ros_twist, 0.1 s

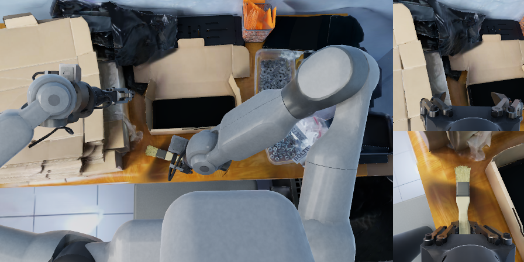R 263 42 43, 7 23 -97, 95 -30 0, 18. L 424 202 220, 35 -29 -89, -13 -96 26, 88. Camera 91 1 1241, 21 0 -98, -2 -100 0

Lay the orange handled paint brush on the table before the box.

right_twist: {linear: {x: -0.003, y: 0.031, z: -0.043}, angular: {x: 0.05, y: 0.04, z: -0.02}}
right_gripper: {position: 0.000}
left_twist: {linear: {x: 0.000, y: 0.000, z: 0.000}, angular: {x: 0.00, y: 0.00, z: 0.00}}
left_gripper: {position: 0.089}
